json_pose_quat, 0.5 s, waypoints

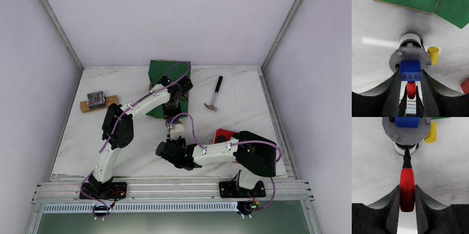R 211 -15 71, 85 11 -51, 15 -99 5, 23. L 314 2 112, 21 4 -98, 16 -99 0, 30. Camera -184 -6 960, 51 -1 -86, -1 -100 0
{"right": {"position": [0.211, -0.015, 0.071], "rotation": [0.017, -0.866, -0.080, -0.493], "gripper": 0.023}, "left": {"position": [0.314, 0.002, 0.112], "rotation": [0.011, -0.991, -0.080, -0.107], "gripper": 0.030}}

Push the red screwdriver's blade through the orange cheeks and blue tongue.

{"right": {"position": [0.230, -0.009, 0.074], "rotation": [0.025, -0.863, -0.077, -0.499], "gripper": 0.000}, "left": {"position": [0.307, 0.001, 0.091], "rotation": [0.027, -0.993, -0.077, -0.083], "gripper": 0.000}}
